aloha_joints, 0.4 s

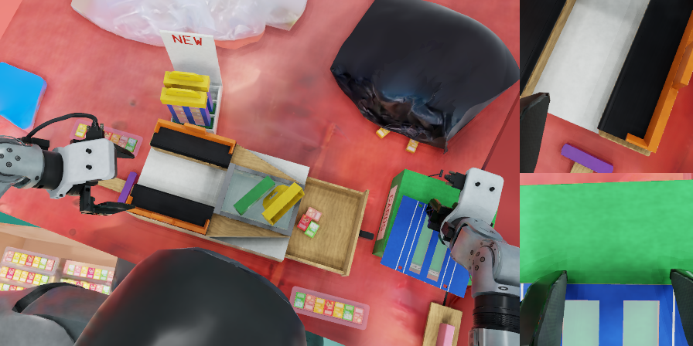R joints -58 -50 42 28 76 50 -9, 359 -225 81, 48 3 -88, 10 -100 1, 49. L joints 55 71 46 -27 -40 11 -55, 151 237 174, 34 -55 -76, -85 -53 0, 71. Camera 115 -1 788, 22 11 -97, 46 -89 0
[0.953, 1.246, 0.804, -0.470, -0.707, 0.199, -0.952, 0.86, -1.006, -0.881, 0.731, 0.490, 1.319, 0.868, -0.150, 0.59]

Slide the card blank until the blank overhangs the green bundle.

[0.953, 1.245, 0.804, -0.470, -0.706, 0.199, -0.952, 0.89, -1.000, -0.883, 0.724, 0.484, 1.324, 0.881, -0.157, 0.61]
